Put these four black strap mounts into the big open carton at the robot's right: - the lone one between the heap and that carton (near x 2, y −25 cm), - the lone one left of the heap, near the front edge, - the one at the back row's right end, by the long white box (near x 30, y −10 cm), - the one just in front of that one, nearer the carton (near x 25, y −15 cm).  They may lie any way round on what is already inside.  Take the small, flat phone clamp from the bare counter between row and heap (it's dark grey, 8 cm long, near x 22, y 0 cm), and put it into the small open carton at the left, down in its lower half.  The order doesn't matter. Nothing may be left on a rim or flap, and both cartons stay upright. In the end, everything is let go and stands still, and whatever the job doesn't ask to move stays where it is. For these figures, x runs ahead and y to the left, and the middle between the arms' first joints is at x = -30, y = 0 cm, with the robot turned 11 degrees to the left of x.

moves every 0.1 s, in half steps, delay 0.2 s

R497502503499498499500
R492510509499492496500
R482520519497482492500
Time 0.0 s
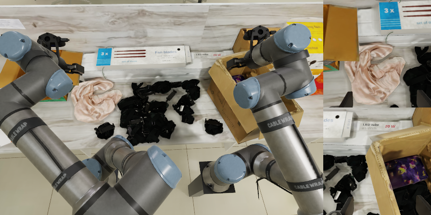C560 R585647386498588548600499506088 L405652380499589546600499502088

R469534529494470486500
R458550540491456480500
R444566549487444476500
R434582556486432472500
R424596560484424470500
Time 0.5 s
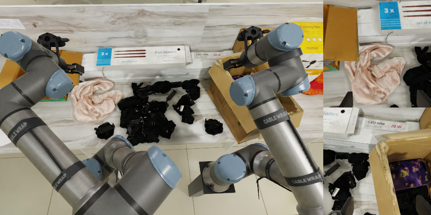C560 R581651390497589545598493520088 L405652380499589546600499502088

R417608562484416468500
R411618559483408466500
R409626556483404466500
R406630550481400468500
R409634545480400469500
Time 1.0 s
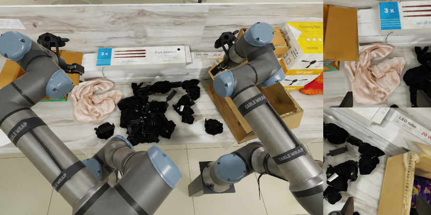C560 R569667399495593536578481560088 L405652380499589546600499502088

R410634538481400470500
R414634531483402475500
R421628523483408478500
R428620516486414480500
R436610511486424483500
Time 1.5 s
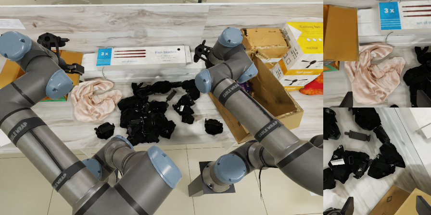C560 R556686405495597524535479592088 L405652380499589546600499502088

R446594506489434486500
R456578505490446490500
R469556503493460493500
R480538500496474496500
R489522500497486497500
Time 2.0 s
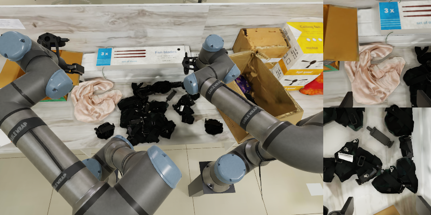C560 R548701407495599516499484599088 L405652380499589546600499502088

R494512500499492499500
R497506500
R497504500
hold
hold
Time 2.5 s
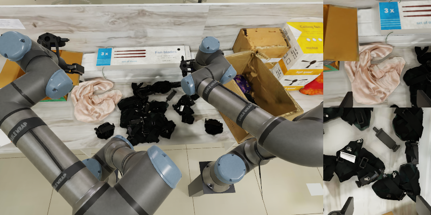C560 R546703407495599514492485599088 L405652380499589546600499502088

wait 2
R504514507499496499500
R513548524496484490500
R526596545491468483500
R543644565487452476500
R556674572481440473500
R562682569480438475500
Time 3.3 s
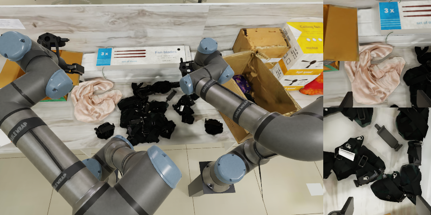C560 R548711410498599512483488598088 L405652380499589546600499502088

R556654552481448479500
R541608535487464487500
R526566520491478492500
R514534511496488496500
R507516507
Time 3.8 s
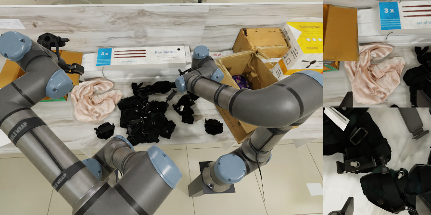C560 R555733418507600503457500590088 L405652380499589546600499502088

R504506504
R504502504
R503500503
R503498503
R503498503
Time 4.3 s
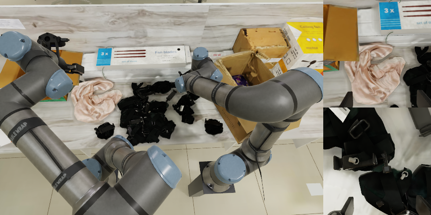C560 R556736418508600503455501589088 L405652380499589546600499502088

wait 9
R499512499
R501522499
R501530499
R501528499
R501528499
R501528499
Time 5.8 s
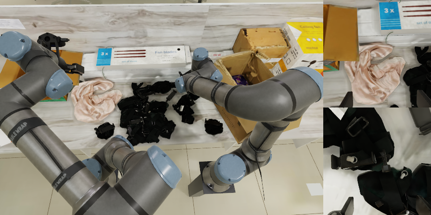C560 R556737419508600503455501589088 L405652380499589546600499502088

R501530499
R504530499
R504528499
R504526499
R501524499
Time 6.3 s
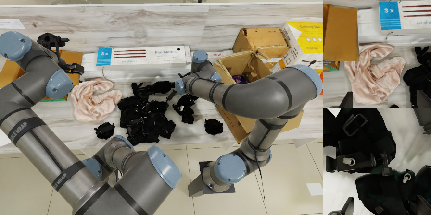C560 R556741419508600503455501589088 L405652380499589546600499502088

R501522499
R501520499
R501518499
R501516499
R501516499
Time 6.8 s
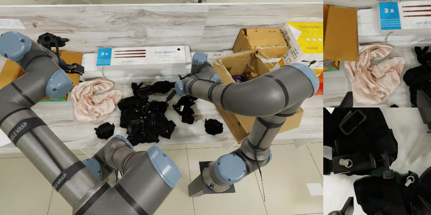C560 R557744419508600503455501589088 L405652380499589546600499502088

R501514499
R501514499
R501512499
R501512499
R501510499
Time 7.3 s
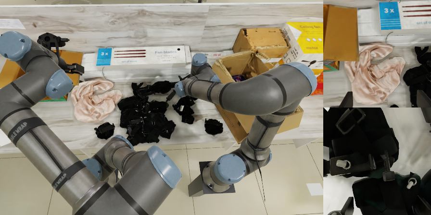C560 R557746419508600503455501589088 L405652380499589546600499502088

R501510499
R501510499
R501512499
R501512499
R501512499
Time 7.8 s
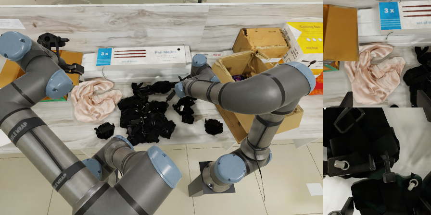C560 R557747419508600503455501589088 L405652380499589546600499502088

R503510497
R501508499
R501506499
R501506499
R500504497
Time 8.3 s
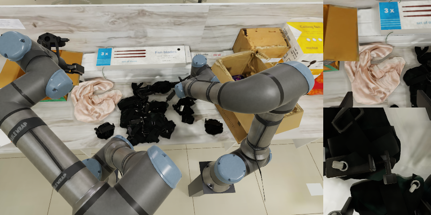C560 R557749419508600503455501589088 L405652380499589546600499502088

R500504497
R500504497
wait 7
R500498500500500500460
R500498500500500500460
R500498500500500500460
hold
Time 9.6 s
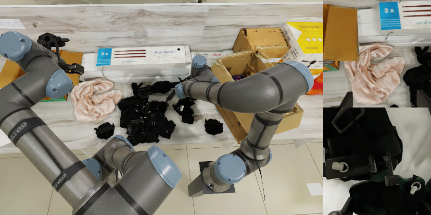C560 R557749419508600503455501589088 L405652380499589546600499502088

R501498501500500500460
R501498501500500500460
R501498501500500500460
R501498501500500500460
hold
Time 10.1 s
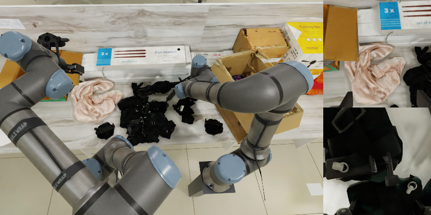C560 R557749419508600503455501589073 L405652380499589546600499502088

hold
R499486501
R493458504501502501490
R484412504500504503490
R479358502500506506490
R474304492499508507490
R476258473499508510490
R481300473499506507490
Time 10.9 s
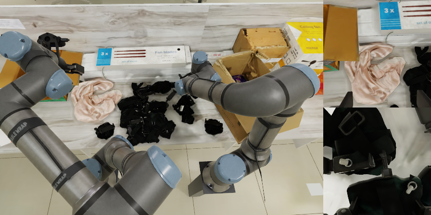C560 R556737419507600502456501590073 L405652380499589546600499502088

R490276453497508509490
R498260431497508509490
R501308439499506507490
R509290419499508507490
R517290402499508507490
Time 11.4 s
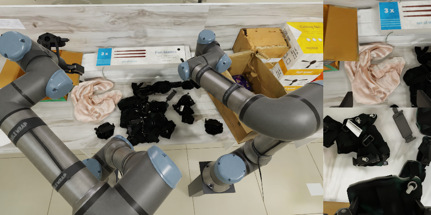C560 R554703414503600501460500592073 L405652380499589546600499502088

R523288388497508509490
R527308387497508506490
R523350405497506506490
R518402433
R509442459
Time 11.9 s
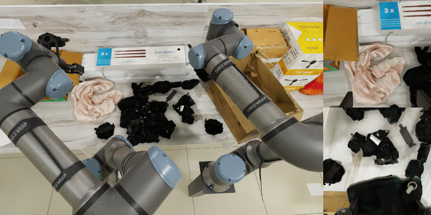C560 R557673399499600500464500593073 L405652380499589546600499502088

R504470479
R501486490
R499494496
hold
hold
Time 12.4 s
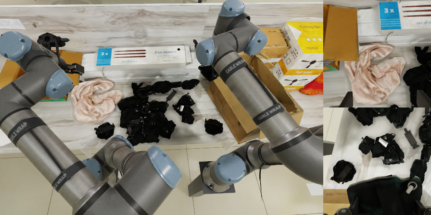C560 R558666394498600499465500593073 L405652380499589546600499502088

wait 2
R511500503
R551500508
R608498510499502501490
R671498508496504504490
R725498499494506506490
R764500482496508507490
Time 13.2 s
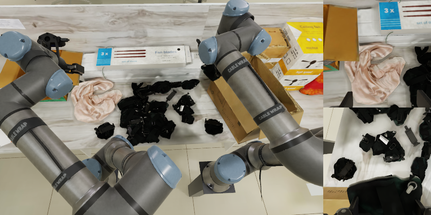C560 R566666395498600499465500594073 L405652380499589546600499502088

R712500478497508506490
R717500461499508507490
R706500447499508507490
R693500440499506507490
R658500445499504507490
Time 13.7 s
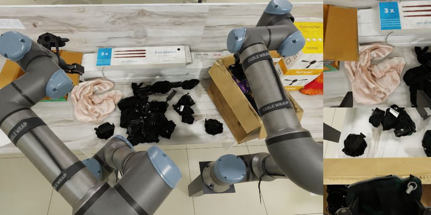C560 R600665392494600497469501595073 L405652380499589546600499502088

R608500458
R565500474
R534502486
R518502493
R508502497
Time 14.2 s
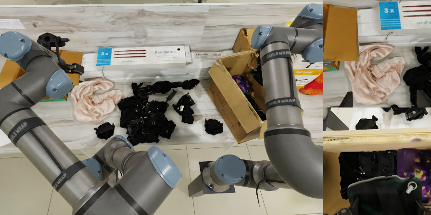C560 R619665385492600497470500596073 L405652380499589546600499502088

R504502499
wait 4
R504514504
R507548515
R509600528
R512658537
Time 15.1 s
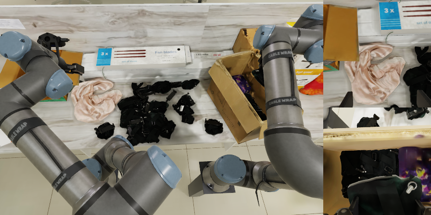C560 R620666385491600497470500596073 L405652380499589546600499502088

R513706535
R513740527
R511754508
R507746490
R503716477
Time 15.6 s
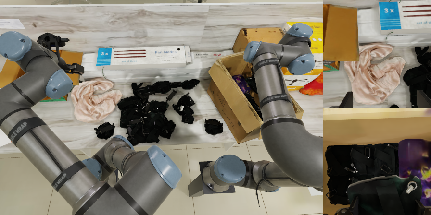C560 R622693391491600497470500596073 L405652380499589546600499502088

R500666475
R498608479
R500564486
R500532492
R500516494
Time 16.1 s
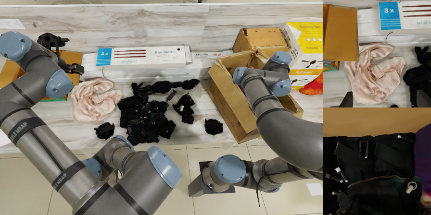C560 R622720388491600497470500596073 L405652380499589546600499502088

R500508497
R500504497
hold
hold
R500500500501500499514
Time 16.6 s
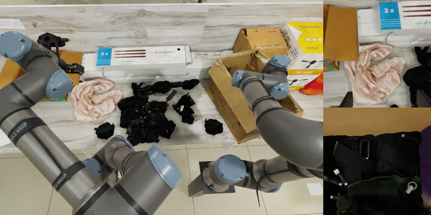C560 R622721387491600497470500596073 L405652380499589546600499502088

R500500500501500499513
R500500500501500499513
R500498500500500500513
R500498500500500500510
hold
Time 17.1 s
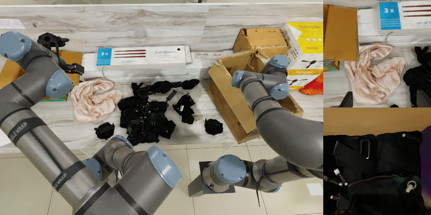C560 R622722387492600497470500596087 L405652380499589546600499502088

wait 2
R500486503
R500450511
R499396518
R497338520
R493288513
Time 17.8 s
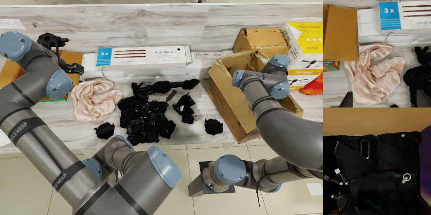C560 R622718388491600497470500596086 L405652380499589546600499502088

R489256497
R486248480
R484266465
R485314463
R490374470
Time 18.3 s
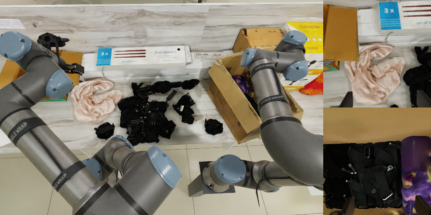C560 R621686389492600497470500595086 L405652380499589546600499502088

R493426482
R496462490
R497482494
R497492497
R499496499
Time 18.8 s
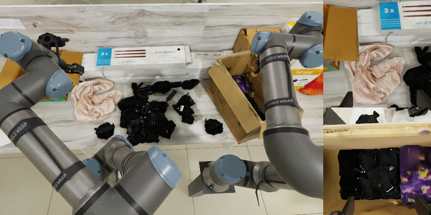C560 R620670385492600497470500595086 L405652380499589546600499502088

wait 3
R489498506501500499500
R465500516506500494500
R427502532511500489500
R382506546520498483500
R339506555528498480500
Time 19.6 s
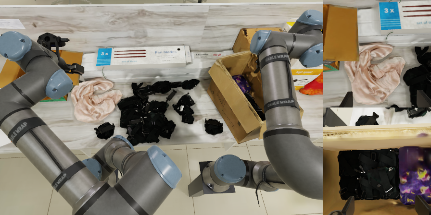C560 R618670386493600498470499595086 L405652380499589546600499502088

R301506557535498481500
R274504550544498487500
R261502538548498494500
R261502524550498501500
R279500508545498508500
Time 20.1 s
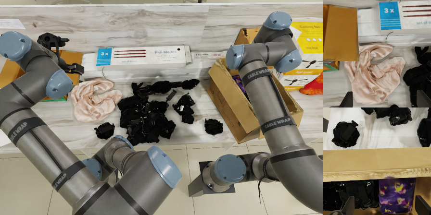C560 R590670394502599515469486594086 L405652380499589546600499502088

R310500496538498512500
R357500492530500512500
R407500492518500510500
R446500495511500506500
R472500497506500503500
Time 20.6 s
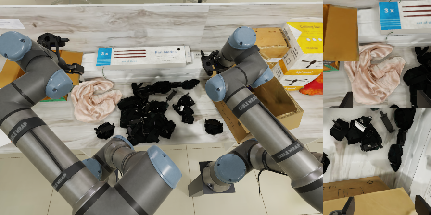C560 R562670395498594535469466589086 L405652380499589546600499502088

R487502499
R494502500
hold
hold
hold
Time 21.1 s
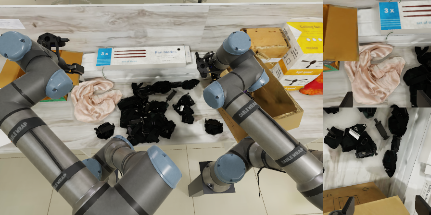C560 R558670395497593537469463588086 L405652380499589546600499502088

R497508506
R490522521
R481546543503500500500
R470576568
R463608589506502500500
R459638605507502501500
R463664612508504500500
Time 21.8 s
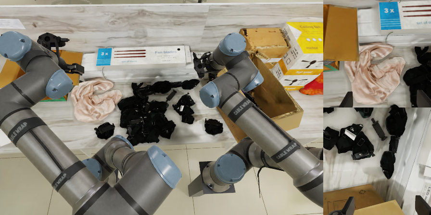C560 R555676401497592539470462587086 L405652380499589546600499502088

R467682611508504500500
R478694602508504500500
R490698588508504500500
R501694571508504500500
R509680554508504500500
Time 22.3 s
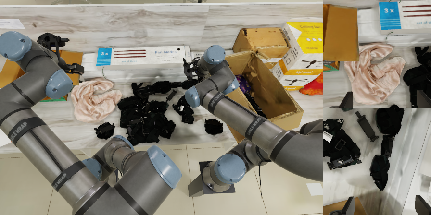C560 R550702417497590543471458586086 L405652380499589546600499502088

R516660538507502499500
R517632525506502500500
R516596515
R511562508
R507536504
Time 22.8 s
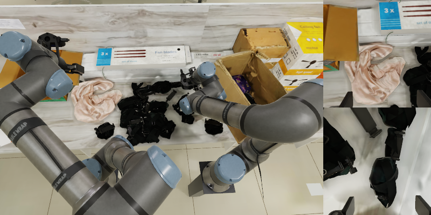C560 R551726424498589546473455585086 L405652380499589546600499502088

R504520501
R503510500
R503506500
hold
hold
